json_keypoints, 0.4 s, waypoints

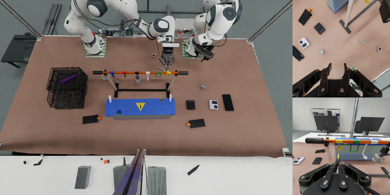R 390 184 278, 90 1 -44, 1 -100 1, 4. L 292 436 279, 1 0 -100, -65 -76 -1, 48. Camera 868 27 1050, -31 0 -95, -1 100 0
{"right": {"points": [281.9, 182.9, 330.4, 389.6, 195.9, 277.5, 389.8, 171.4, 277.7]}, "left": {"points": [291.3, 436.4, 399.0, 269.9, 410.4, 278.8, 314.5, 462.4, 279.2]}}

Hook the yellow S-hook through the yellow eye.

{"right": {"points": [285.0, 181.3, 333.1, 392.5, 192.1, 280.1, 392.7, 172.1, 280.2]}, "left": {"points": [291.3, 436.4, 399.0, 269.8, 410.3, 278.8, 314.6, 462.5, 279.2]}}
